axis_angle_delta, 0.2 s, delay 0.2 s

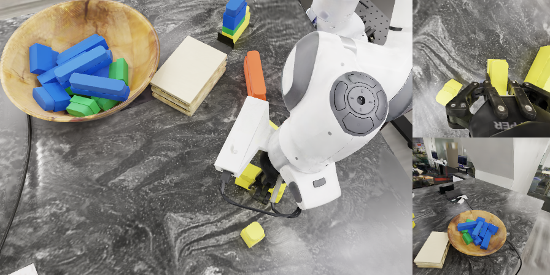R 431 330 37, 13 -16 -98, -80 -60 0, 32. Camera 631 489 685, -21 -40 -89, -89 46 0

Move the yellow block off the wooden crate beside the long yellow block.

position: -0.1 -0.4 0.1; rotation: -0.80 0.59 -0.12 0.6; gripper: 0.0
